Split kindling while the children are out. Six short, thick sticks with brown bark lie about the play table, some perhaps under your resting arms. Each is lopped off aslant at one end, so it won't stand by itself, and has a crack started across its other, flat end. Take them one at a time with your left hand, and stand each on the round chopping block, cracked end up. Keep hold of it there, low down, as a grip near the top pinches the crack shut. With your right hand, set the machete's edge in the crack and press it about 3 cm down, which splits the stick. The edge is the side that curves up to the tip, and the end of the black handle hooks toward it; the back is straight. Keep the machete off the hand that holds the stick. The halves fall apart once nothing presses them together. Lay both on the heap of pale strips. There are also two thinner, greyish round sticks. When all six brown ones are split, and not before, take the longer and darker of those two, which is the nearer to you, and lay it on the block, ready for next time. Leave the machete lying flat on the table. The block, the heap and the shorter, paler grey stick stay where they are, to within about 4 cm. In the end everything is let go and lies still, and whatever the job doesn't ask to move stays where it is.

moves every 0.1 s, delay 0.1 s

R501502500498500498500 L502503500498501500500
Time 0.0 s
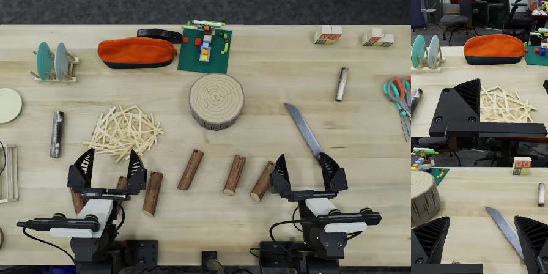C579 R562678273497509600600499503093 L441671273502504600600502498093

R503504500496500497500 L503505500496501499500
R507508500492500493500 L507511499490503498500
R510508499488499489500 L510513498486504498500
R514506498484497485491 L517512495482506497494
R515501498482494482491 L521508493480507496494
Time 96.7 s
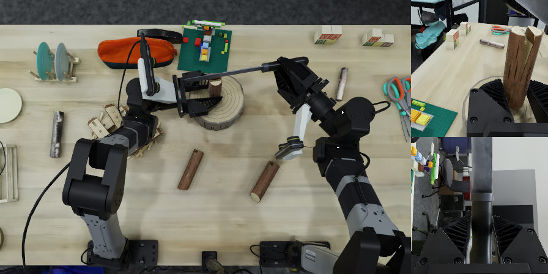C579 R540657322433502574500400503028 L509681318598502519519499402032

R500503501
R500503501
R500503501
R500503501
hold
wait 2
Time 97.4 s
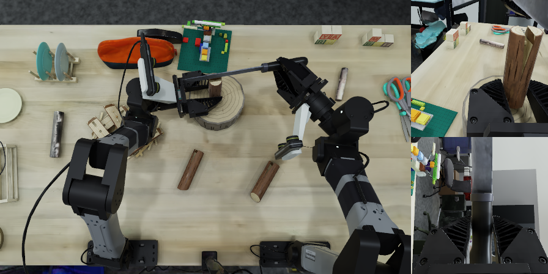C579 R540657322433503574500400504028 L509682318598502519519499402032

hold
R501500500
R501501501499500500490
R501506500496501501490
R502510500494501501490
R502514499492501501490 L500502500
R501516499491500501490 L500503500
R501519498491500501490 L500505500
R500522498491500501490 L500505500
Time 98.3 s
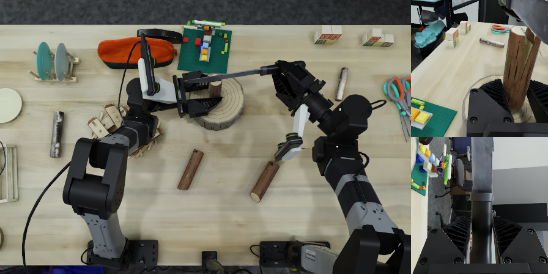C579 R540662322433508574501401512028 L509682318598502519519498402032

R500528498492500501490 L500503500
R500534498492500501490 L500503500
R500534498494500501490 L500503500
R500537497495500500490 L500503500
R500533497495499500490 L500503500
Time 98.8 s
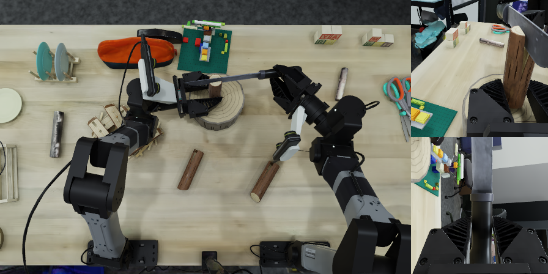C579 R540669322433511574503402518028 L509683318598502518518499402033

R500526497495499499490 L500503500
R500523496495499498490 L500503499
R500522496495500498490 L500503499
R500522496496500498490 L500503499
R500522496496500497490 L500503499
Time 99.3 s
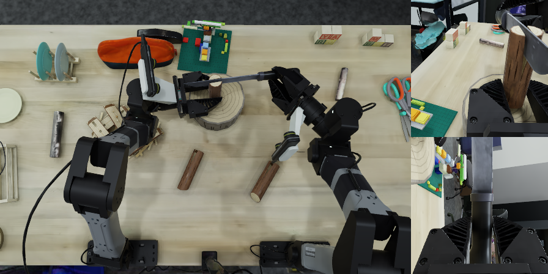C579 R540671322433510573505402519028 L509683317598502518518499402033

R500521497496499497490 L500502499
R500519497496499497490 L500503500
R500519497497499497490 L500502500
R500518497497499497490 L500502499
R500519497497499497490 L500502500
R500519497497500497490 L500502500
R501520497497500497490 L500502499
R500519497497499497490 L500502500
R500519497497499497490 L500502500
R500519497497499497490 L500502500
R500519497497499496490 L500502500
R500519497497499496490 L500502500
R501519497497500496490 L500502500
R501512498499499496490
R500505498500499496490
R500489498503499496490
R501473499506500495490
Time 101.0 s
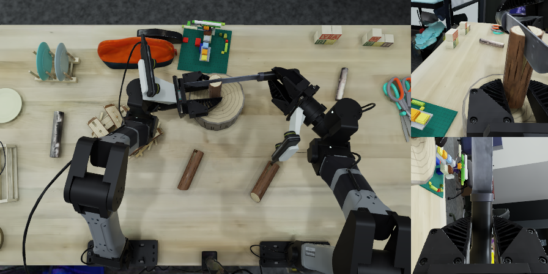C579 R540672322433511573506402521028 L509683317598502518518500402033

R502457500510500495490
R502441502515499495490
R512430505516499496490
R521420507517499498490
R537415507516499499490
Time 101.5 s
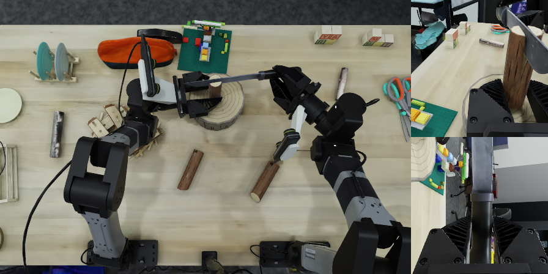C579 R541668322433515573501402521028 L509683317598502518518499402033

R552417507515500500490
R560421500514503500490 L497497498497498500490
R558426492513503500490 L495493497495497501490
R554429480512504500490 L488486494487493501490
R552424472513506499490 L482479492481489502490
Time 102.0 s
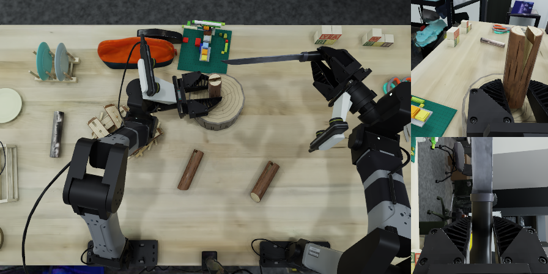C579 R565653326440510580503401514028 L508683318598503521521495402033

R548418465513506498490 L477476490475485502490
R543413463513506497490 L475473490473483502490
R530421467512503497490 L474471491474480503490
R519433473511500497490 L474469493475479504490
R505448480508497498490 L472468494477478505490
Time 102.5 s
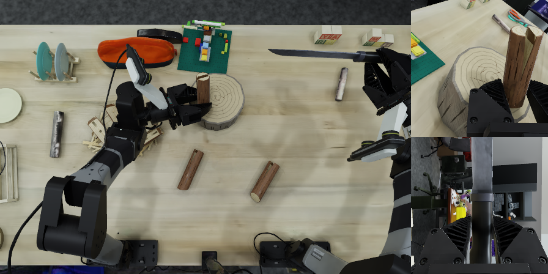C579 R587638318451505587503400507028 L500684312590526534543453423032

R498457485507497499490 L471467496479477505490
R494460487507497499490 L469466498481477506490
R494461488507498499490 L469464501483477507490
R495462489507498498490 L469458505486477508490
R495462489506498498490 L469455506488477509490
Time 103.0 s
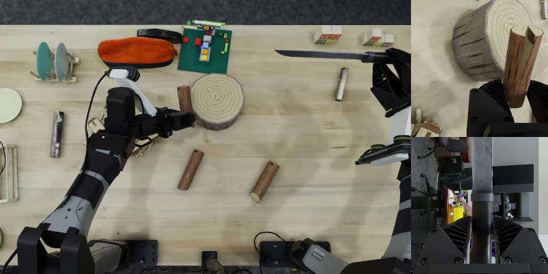C579 R589635316450504587503400506028 L487689303572560536569434472032

R496465490506499498490 L468458506488477511490
R496474492505499498490 L467463505488476512490
R498489496 L466469506488476514490
L466475506487476515490
R504505502 L467484506486477517490
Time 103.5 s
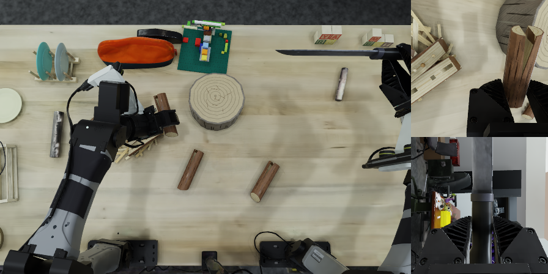C579 R587625313448499586501400499028 L473687296546585525585450518032

R503505503 L469493505485477519490
R503505503 L468502504485478521490
R502505503 L468506504486479522490
R502505503 L471514504490483520490
R502504502 L474519504494486518490
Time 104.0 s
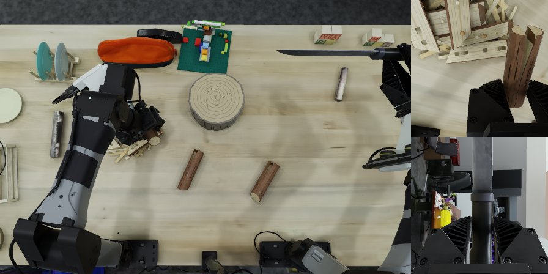C579 R587625313449499586501400499028 L460692291517599502585485551033

R502504502 L481514505499491513490
R501504502 L488509504501494508490
R501504502 L495502504503497504490
R501503501 L499496507505498501490
L502493508505499500490
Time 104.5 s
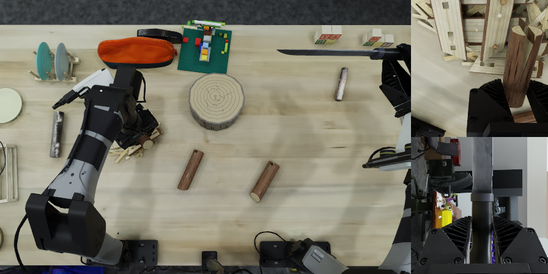C579 R587626314449499586501400500028 L452701289499600491579506561033

L503491508505500499490
L503491509506500499490
L504491509506500499490
L503491507505500499490
L503491504504500499490
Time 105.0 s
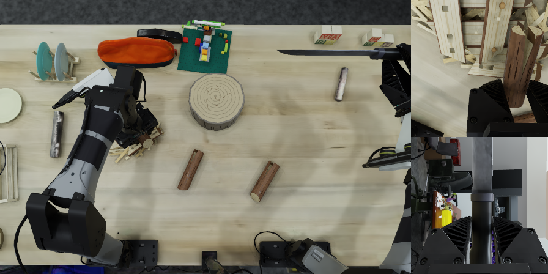C579 R587626314449499586501400500028 L452702290499600492579506562033

L503491504504501499490
L502492504503501499490
L502492503503501499490
L502493503
L502494503
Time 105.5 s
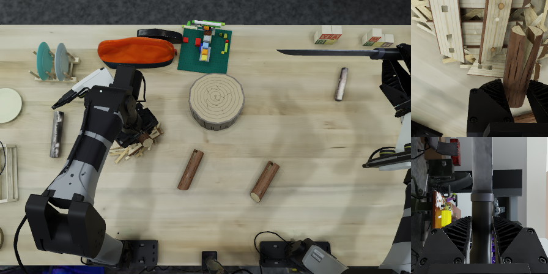C579 R587626314449499586501400500028 L452701290499600494578505562033

L502496502
L501498502
L501499502
L501499502
hold
hold
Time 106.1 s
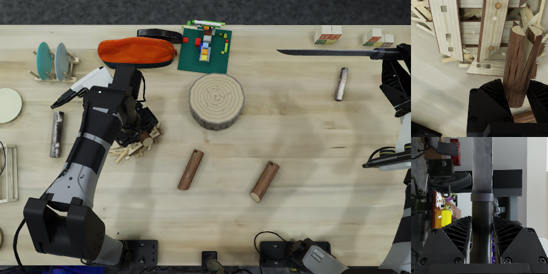C579 R587626314449499586501400500028 L452700291499600495579504562033

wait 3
L501504500
L501508500
L500515499
L499523495
L499526490496500501490
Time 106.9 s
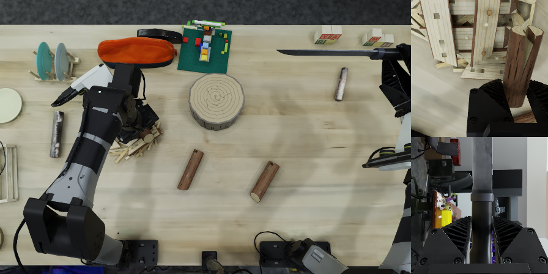C579 R587626314449499586501400500028 L453700294500600500579500562033

L498525487494500501490
L498520487494500501490
L498517488494500501490
L498516488494500501523
L498515489494500501523
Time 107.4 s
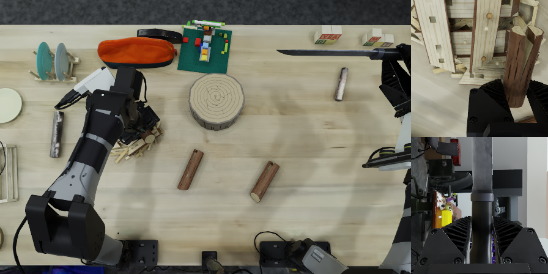C579 R587626314449499586501400500028 L453703294500600500579500562034

L498515489494500501519
L498515489494500501500
L498514490495500501500
L499511493496500501500
L499506495497500501500
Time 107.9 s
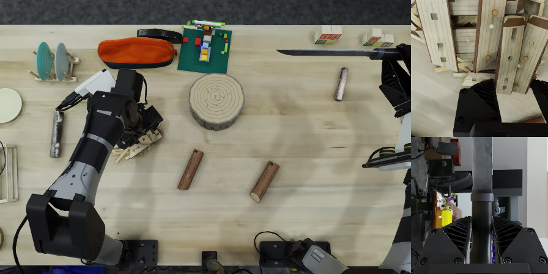C579 R587626314449499586501400500028 L453705292500600498579501561054

L499501496
L499493497
L499485498
L505475498499502501500
L511465503503504500500
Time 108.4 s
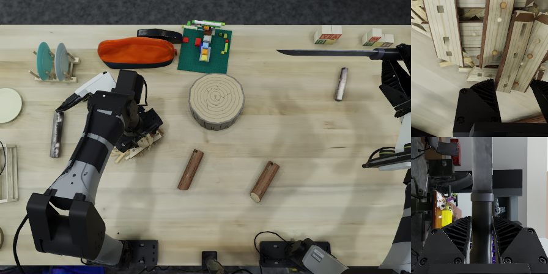C579 R587626314449499586501400500028 L453704289499600493579505561055

L526463501504511500500
L537463496505517499500
L552468490506525499500
L559471486506529498500
L564475482506530498500
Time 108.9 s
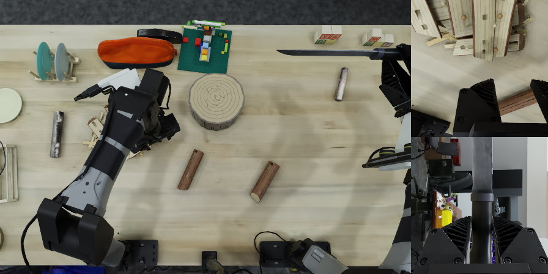C579 R587626314449499586501400500028 L467697284497600491591507542055

L564477483507529497500
L564483482506527497500
L564487481504526498500
L565494480503525499500
L565500480502525499500
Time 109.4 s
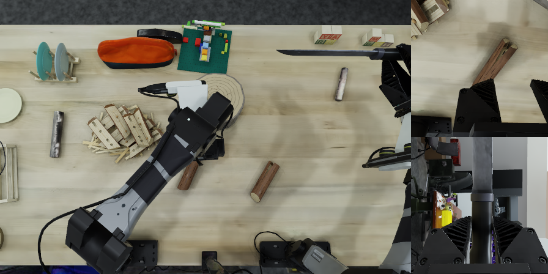C579 R587626314449499586501400500028 L496692275497600496600503501055

L564503480502525499500
L564503481502526499500
L564507480502525499500
L564510480502524498500
L556512483502519499500
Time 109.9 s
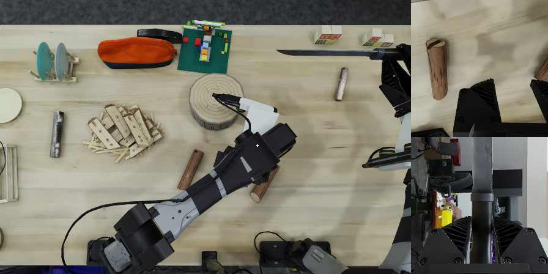C579 R587626314449499586501400500028 L522697265496600496595503468055

L549513486502514499500
L535509493502508498500
L525505497502505498500
L514498502502502498500
L508494504502500498500
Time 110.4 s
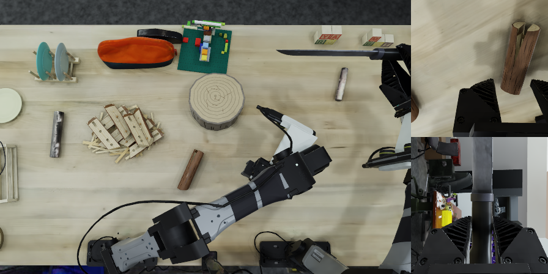C579 R587626314449499586501400500028 L541705258495600497586503449055

L504492504
L504493504
L504493504
L504493504
L502495503
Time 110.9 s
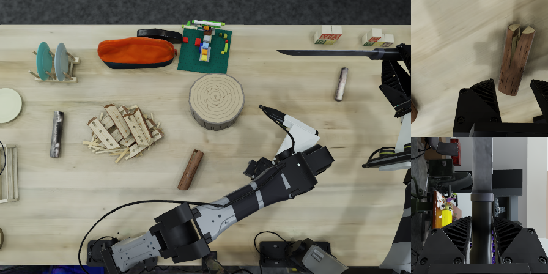C579 R587626314449499586501400500028 L542705258496600497586502449055

L501498503
hold
hold
hold
hold
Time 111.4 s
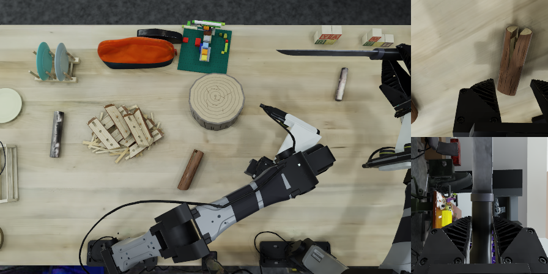C579 R587626314449499586501400500028 L543704259496600499586502449055

hold
L498502494500502500500
L496504488500503500500
L493513485500504501500
L494515484501505499500
L496511490501503498500
L497506495501502497500
L500498499502502496500
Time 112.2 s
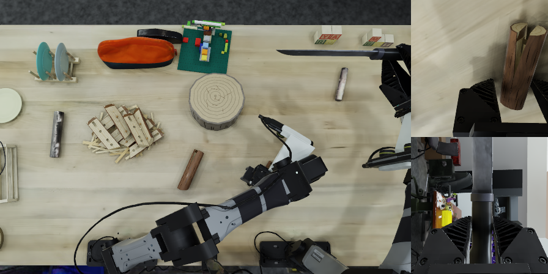C579 R587626314449499586501400500028 L541715254492600497584505446055

L499498498502502497500
L497498498
L497498498
L497498498
L497498498
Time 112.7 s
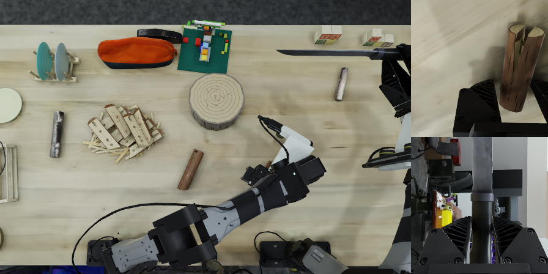C579 R587626314449499586501400500028 L541715254495600498584504446055

L497498498
L497498498
L497498498
L497498498
L497498498501501499460
L497498498501501499460
L494498498500501500467
L494498498500501500467
L495498498500501500467
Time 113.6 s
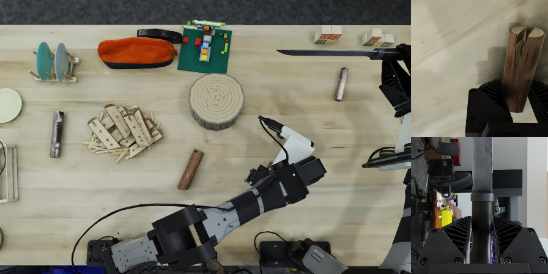C579 R587626314449499586501400500028 L542715254496600499584503446035

L496491500
L497483501500501499490
L497464507500500492490
L498445512500498486490
L497429521501497474490
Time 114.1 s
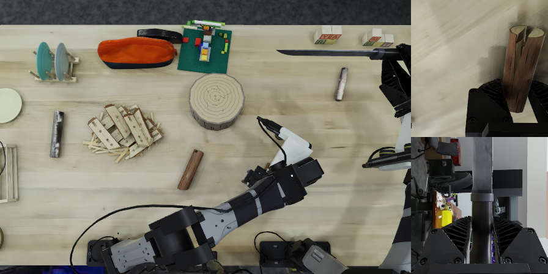C579 R587626314449499586501400500028 L539713253495600499583503445035

L495421530502496465490
L489427536505498460490
L486436536507500460490
L481450536509504462490
L481457536512507463490
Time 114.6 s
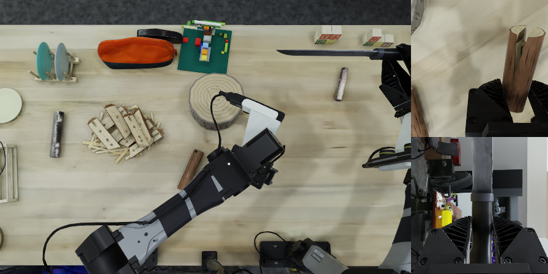C579 R587626314449499586501400500028 L534690268536593510582474449035

L479463537517509466490
L479465536521510468490
L481468534524512471490
L481472533526512474490
R494502500 L482477529528512478490
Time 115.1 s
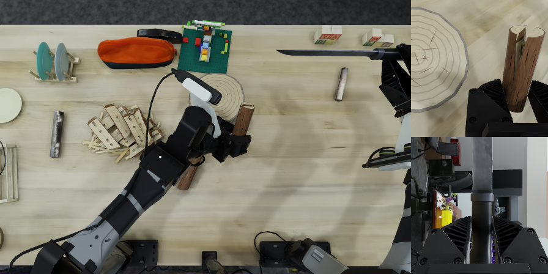C579 R587626314449499586501400500028 L523679291575557534562456435035

R489504500 L483481526529512482490
R475511499499501501490 L484490525529512487490
R464513498 L484502526528511490490
R447516495501502499490 L483514528526509494490
R441516494502504498490 L482519530524508496490
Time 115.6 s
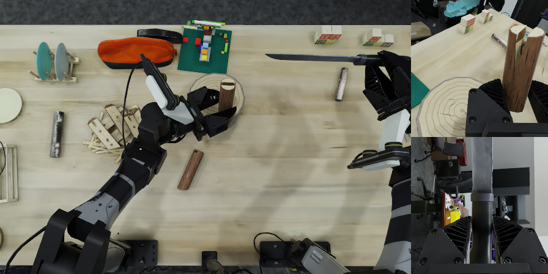C579 R581635314449502586504400504028 L514671308587516546549480415035

R441520494502506498490 L485522525519507498490
R446524497502507499490 L488522520514507500490
R450527499501509499490 L496513512509506500490
R452529501500509499490 L500503508507506500490
R459523502501509499490 L501497505506505499490
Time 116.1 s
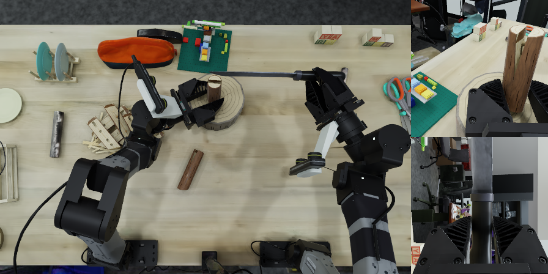C579 R553649312449504586502400505028 L508682316589506546546495411035

R466517503502509499490 L501496505505504499490
R479510503502508500490 L500497506504503499490
R486508504501507500490 L500496506503503499490
R495505504500506500490 L500496506503503500490
R498501503500504501490 L499496506503503500490
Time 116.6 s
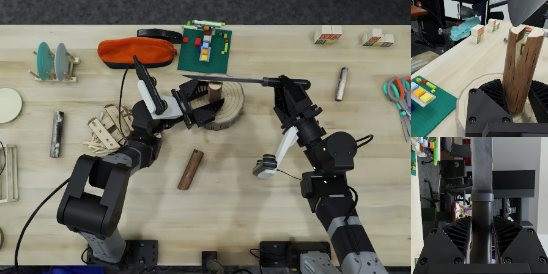C579 R540657312454504589500400505028 L509682315590504544544497410034

R499497501 L499496506503502500490
R497496500 L499497505
R496497499 L500498502
R495497499
R496497499
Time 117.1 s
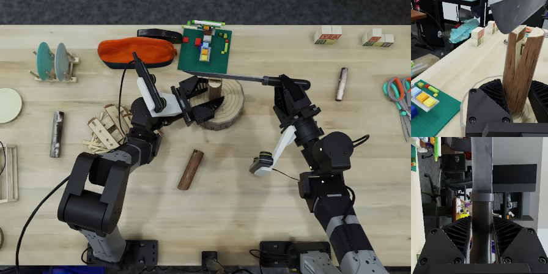C579 R540658313457504590500400505028 L509681317590503543543499410034

R498497499
R499498500
R499498500
R499498500
hold
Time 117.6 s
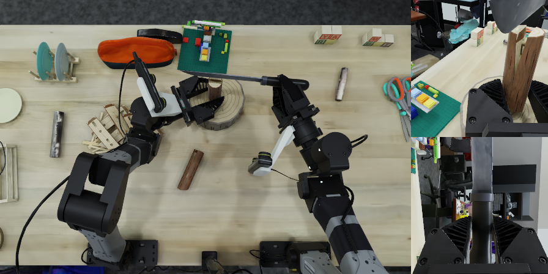C579 R540657312457504590501400505028 L509681317591503542542499409034

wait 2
R498499499
R496499499501499499490
R495500498500499499490
R496502498499498499490
R497507498497499499490
R498511498496499499490
R499515498495499499490 L500502501
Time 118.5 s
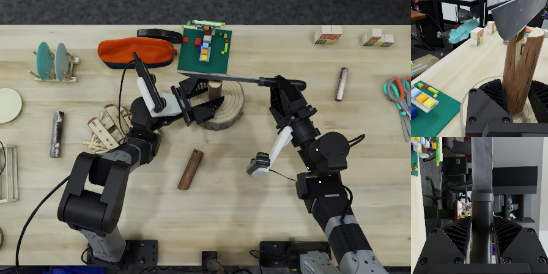C579 R538658312456505590501400506028 L509681317591503542542499409034

R499519498493499499490 L500504501
R499528498492499499490 L500505501
R499533498493499499490 L500504500
R499538499494499499490 L500503500
R499539499495499499490 L500503500
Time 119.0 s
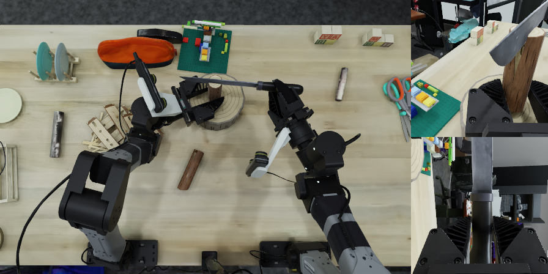C579 R538664312456509589501401511028 L509682317591503542542499409034

R499537498494499498490 L500503500
R499534497493499497490 L500503499
R500527497493499496490 L500503499
R500524497494499496490 L500503499
R500523498494499496490 L500503499
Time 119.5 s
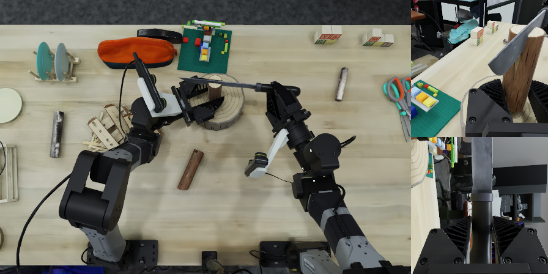C579 R538667312456508589504401511028 L509682317591503542542499409034

R500524498494499496490 L500503499
R500522498495499496490 L500503499
R500519497496499496490 L500503499
R500518497496499496490 L500503499
R500518498496499496490 L500503500
R500518498496500496490 L500503499
R500517498497500496490 L500503499
R500517498497500496490 L500503499
R500518497496499496490 L500503500
R500511498497499496490 L500502500
R500504498498499496490 L500502500
R500486498501500497490 L500502500
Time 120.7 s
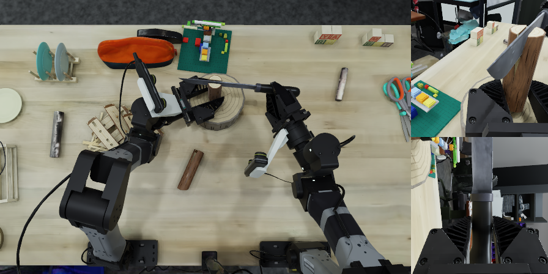C579 R538668312456509589504401512028 L509682317591502542542500409034

R500470499504500497490 L500502500
R503454500508500497490 L500502500
R506439501511499498490 L500502500
R519430500513499499490 L499502501497500499490
R531422497514498501490 L499502501
